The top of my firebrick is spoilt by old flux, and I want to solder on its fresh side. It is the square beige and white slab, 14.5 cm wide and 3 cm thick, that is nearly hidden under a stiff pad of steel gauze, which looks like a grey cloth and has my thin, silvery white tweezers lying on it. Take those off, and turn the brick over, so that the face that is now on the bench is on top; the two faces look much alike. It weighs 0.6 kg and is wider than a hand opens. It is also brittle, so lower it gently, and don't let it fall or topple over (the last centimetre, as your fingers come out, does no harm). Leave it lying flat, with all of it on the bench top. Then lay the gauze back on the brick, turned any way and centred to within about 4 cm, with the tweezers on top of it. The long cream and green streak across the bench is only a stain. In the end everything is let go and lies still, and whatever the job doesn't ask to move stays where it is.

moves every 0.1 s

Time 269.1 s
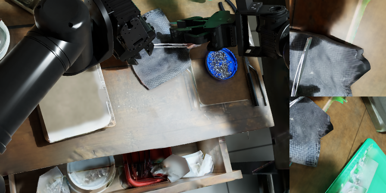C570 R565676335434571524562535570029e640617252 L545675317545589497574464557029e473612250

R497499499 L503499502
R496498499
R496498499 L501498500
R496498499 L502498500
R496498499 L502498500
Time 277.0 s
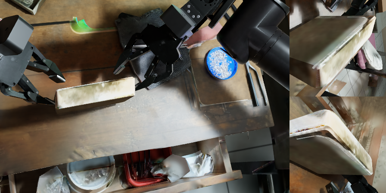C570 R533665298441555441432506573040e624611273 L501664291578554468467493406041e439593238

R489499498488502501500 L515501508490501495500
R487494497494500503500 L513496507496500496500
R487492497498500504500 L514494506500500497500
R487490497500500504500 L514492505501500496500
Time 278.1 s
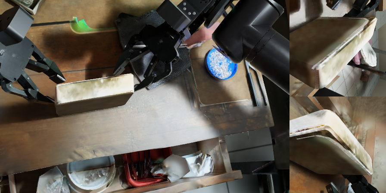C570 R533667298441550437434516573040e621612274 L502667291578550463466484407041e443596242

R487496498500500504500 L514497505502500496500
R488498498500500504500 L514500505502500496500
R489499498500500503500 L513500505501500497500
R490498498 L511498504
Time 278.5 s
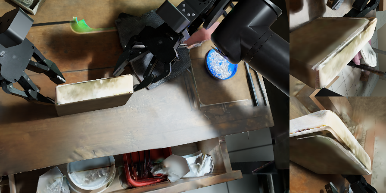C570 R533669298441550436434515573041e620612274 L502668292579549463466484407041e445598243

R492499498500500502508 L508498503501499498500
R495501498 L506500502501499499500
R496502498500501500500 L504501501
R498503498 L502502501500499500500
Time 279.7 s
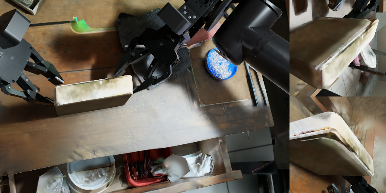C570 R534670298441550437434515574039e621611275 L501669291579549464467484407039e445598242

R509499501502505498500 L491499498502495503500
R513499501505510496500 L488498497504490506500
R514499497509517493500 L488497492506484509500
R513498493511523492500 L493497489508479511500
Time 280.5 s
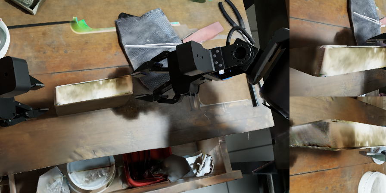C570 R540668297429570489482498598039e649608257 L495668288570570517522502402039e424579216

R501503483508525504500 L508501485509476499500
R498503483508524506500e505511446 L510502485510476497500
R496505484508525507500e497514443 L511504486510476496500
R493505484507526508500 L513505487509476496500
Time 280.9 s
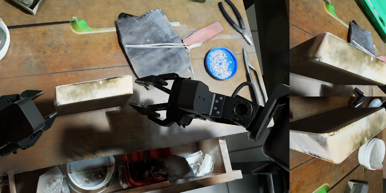C570 R539669294427561530525482595039e652612236 L497668286555561556560518422039e423577206

R494505487505519506500 L512505489506482497500
R495504489503512503500 L511503491504489497500
R498502496501506501500 L505501497502495498500
R499502496 L504501497
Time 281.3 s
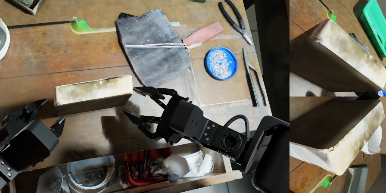C570 R538670291430557544539480590039e649615225 L500669283548557567571520432039e424580205

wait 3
R498501499 L502500499
R497501498500498500500 L503500498500498500500
R493501497 L507500497
R491500498501498500500 L512500497
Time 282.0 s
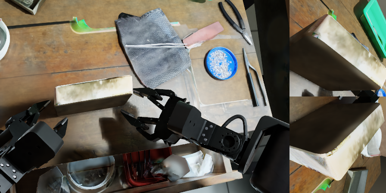C570 R536670290429557542538480590039e648615226 L502669283547557568572520434039e424581205

R490498497500498501500 L513498499501500499500
R491496497500499502500 L513495499501501498500
R490494496499499502500 L514493499500502497500
R487492493499498503500 L518491499501503496500
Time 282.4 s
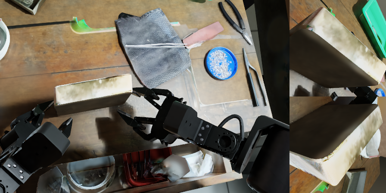C570 R535670290430557542538480590040e647616226 L503669283546557568573520434040e425582206

R487486493499498504500 L519485499501503496500
R486480492499498504500 L519479500501503495500
R486474492492498503500 L519474500494503494500
R486472491485497502500 L519472500487503493500
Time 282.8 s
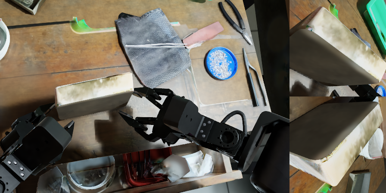C570 R535668289432563538538486592041e645617228 L504667281547562562573512433040e424579206

R485471494480497502500 L518471503483504492500
R484473494476498501500 L517473504480504491500
R484476496475498501500 L516476506479504491500
R483479498476497501500 L515480507478504492500
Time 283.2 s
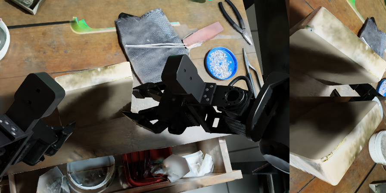C570 R536664287437577513539516591041e635622236 L504664279553576537572482433040e422575210

R484484499476498500500 L515485508478504492500
R484486499475498500500 L514487510478503492500
R484488498474497501500 L513490511478502492500
R487490498471497500500e500472577 L514491512478502491500e516520536
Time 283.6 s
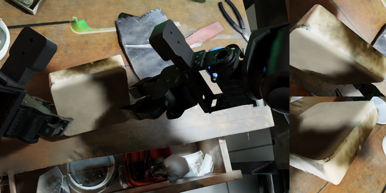C570 R535665288442581490541539583042e626621252 L504664279559581507569454444041e425579222

R489491499466498498500e493468576 L515493513477502490500e521522541
R489492501463499497500e485465574 L516495514475501490500
R488493505463500497500e477464567 L516496516476500491500
R487496511469501498500e471466554 L517497515476500490500
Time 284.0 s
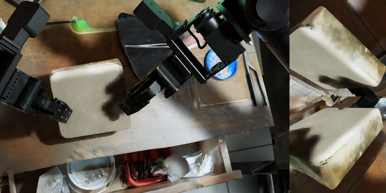C570 R535667287448572454545568557042e621610276 L503667282565573478565432466041e435586238

R485501508473500499500 L515501512475501491500
R483503506475500499500 L514505511476501492500
R484500505482499499500 L515502510483501493500
R484497503488499501500e468476521 L515499509488500494500
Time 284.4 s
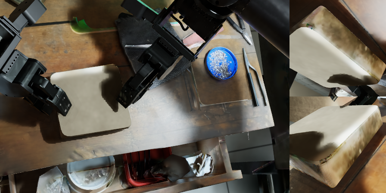C570 R535671289453558434551579533042e608601288 L503671284569559457560421488041e447589254

R483493502495500503500e483485512 L515495507495500495500
R485490500499500504500 L516493505499501495500
R484488499499500505500 L515491504501501495500
R484489499499500506500 L515491504501500495500
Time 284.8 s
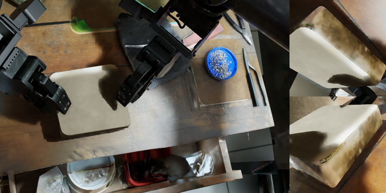C570 R535672290454557432552579532042e605598290 L503672284569557455560421491041e450589257

R484489499499500505500 L515491504501500495500
R484489498499500505500 L515490504501500494500
R484488498499500505500 L516490504501500494500
R485488498499500505500 L516490504501500494500
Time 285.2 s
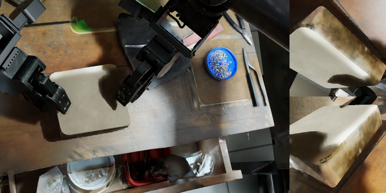C570 R535672290453557432552580532042e605597290 L503672284569557455560421491041e450589257

R485489498499500505500 L516490504501500495500e502496505
R484488498499500505500 L515490504501500495500e502496505
R484488498499500505500 L515490504501501495500
R484488498499500505500 L515490504501501494500
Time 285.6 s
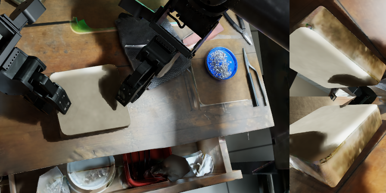C570 R535672290454557432552579532042e605597290 L503672284569557455560421491041e450588257

R484488498499500505500 L515491504501500494500
R484488498499500505500 L515491504501500495500
R484488498499500505500 L515491504501500495500
R484488498499500506500 L515490504500500495500
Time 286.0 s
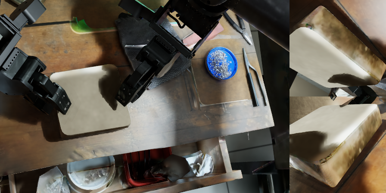C570 R535672290454557432552579532042e604597290 L503672284569557455560421491041e450588257

R484488498499500506500 L515490504500500495500
R483489497499499505500 L514491503501499495500
R482490497498497505500 L513491501501498495500
R478491495498494505500 L510492497500494494500
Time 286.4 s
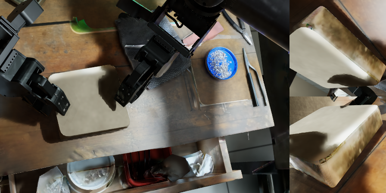C570 R534672290455556431551580532042e602596291 L503672283570557457561421493041e448588256

R476492493498492504500 L509492494500492494500
R476493492498491504500e468484506 L509493493500492494500
R477494493499492504500e468485504 L510493495500493494500e488497489
R482496495499495504500 L513495500501496494500e494495497
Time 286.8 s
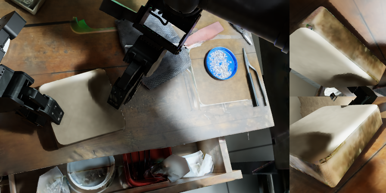C570 R531674289463556426548580536042e592592292 L500674279574556464560420500041e443589249

R483497495498498505500 L512496503501499495500
R488497495498499504500 L512495504501499496500
R491498496500499503500 L510496505501499497500
R493499497500500502500 L509496504501499497500
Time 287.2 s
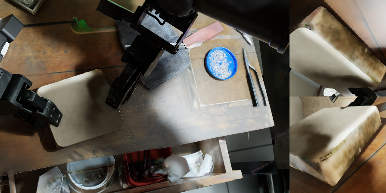C570 R530674289463555425547580536041e589592292 L500674278575556464560420501041e443588249

R495499498 L506497503
R498500499500500501500 L504499502501499498500
R500501500 L502500501
R504500501501500500500 L498499500501500500500e496493500
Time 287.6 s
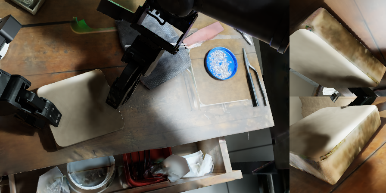C570 R531674289463556426547580537040e591592292 L500674278576555465559420502040e441588248

R508500502 L493498498e493491499
R511486502506502501500 L489485497506499503500
R512474502511503502500e561492510 L488474496511498506500
R514465509515505505500e574491505 L500468503514494507500
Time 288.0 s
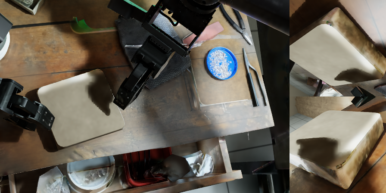C570 R534669289460563433547577544039e607591294 L497668277573563473565424496039e434582241

R519469515519505504500 L513469509516492509500
R528482525521509506506 L530482519516485512507
R536493533523512506500 L545493528516479513500
R544500538523514505505 L553498527514477513505
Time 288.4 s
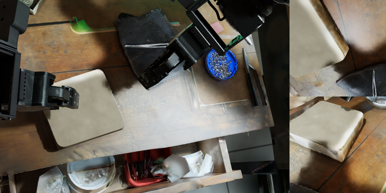C570 R546663302447576462549564560036e635588288 L509663288560580508580440499037e429581231

R543499538523513506500 L553497527514477513500
R545499538523513505506 L554495527514478513505
R545498537523513505500 L555495527514478513500
R544497536522513505506 L553495526513478512506e550557519
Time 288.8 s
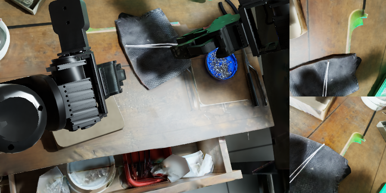C570 R562661320436577501556546569032e657583275 L527662303531585542589458517032e438594236

R544498533521512504500 L551496523512478511500e563558519
R533499523515509503500 L537498518509483507500
R524501514510506502500 L527499511506490505500
R511501506505503501500 L509502506503494504500
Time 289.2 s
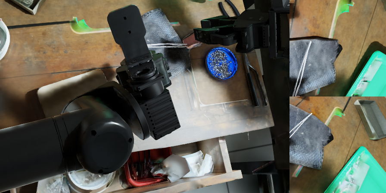C570 R573660329434571523562535570030e666580266 L540660310512581557588465532030e456609242

R505501501 L505501501
L498502500
hold
hold
R499504503 L499504504
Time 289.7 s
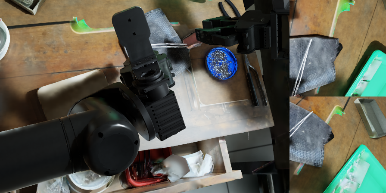C570 R574661330434571524562535570030e666580266 L541661310511581558588466532030e458610242

R496508505 L498509507
R489520510 L496519514501500500500
R485529514 L494528519502501501500
R485530512 L493531517
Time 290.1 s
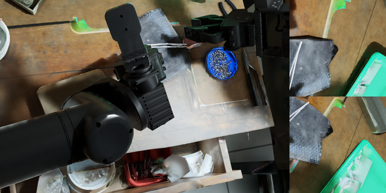C570 R570669334434571524563534570030e661586269 L539669316511580559588465531030e459610243

R488528511 L495529514501500501500
R492524506 L498524508
R496521502 L499521503
R498516499 L501514502
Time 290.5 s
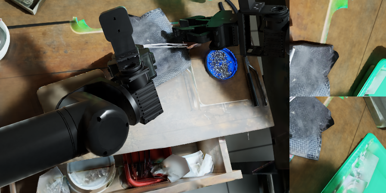C570 R567677336434571525563534570030e655591271 L538678319510580560589465531030e462612243

R498512498 L501510501e507506495
R496507497 L504506502e507506497
R494505496 L505504503
R493504494 L506502502
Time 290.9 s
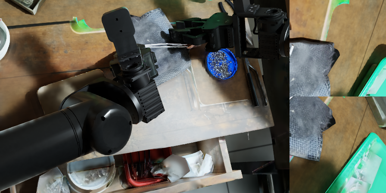C570 R565679336434571525563534570030e654593271 L540679321510579560588465531030e465613242

R492503492499499500500 L506502501
R492503491499498501500 L506500501500500499500
R492502491e497507496 L505499500
R492500491e498505496 L505496500
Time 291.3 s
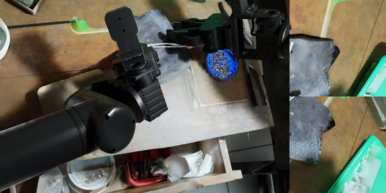C570 R564679336434571525563533570030e654594271 L541679321510579560588465531030e466614243

R492497491498498501500 L505494500500501499500
R492489491498498502500 L504486499
R492481492498498502500 L504479500
R490475493 L502471501
